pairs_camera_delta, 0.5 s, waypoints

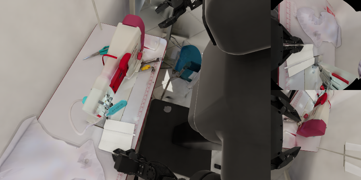R 103 -377 703, -80 30 52, -6 -91 42, 108. L -89 292 595, -68 6 73, 32 -87 37, 9. Camera 703, 0 -39 -92

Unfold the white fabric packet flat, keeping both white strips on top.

L: position x=+1 y=+0 z=-1 rotation rx=+0.4 ry=+0.0 rz=+0.2 grip=+19
